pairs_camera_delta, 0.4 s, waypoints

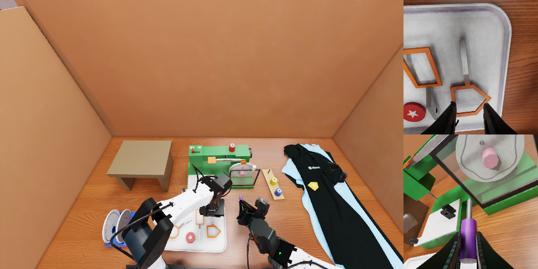R 182 305 712, -21 -44 87, 84 38 39, 15. L 51 359 726, 10 72 69, 99 0 -14, 27. Camera 863, -3 -70 -71

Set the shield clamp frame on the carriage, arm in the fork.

R: position x=+0 y=+0 z=+0 rotation rx=+0.0 ry=+0.0 rz=-0.1 grip=-15 | L: position x=+1 y=+24 z=+27 rotation rx=-1.4 ry=-6.8 rz=-1.5 grip=-1
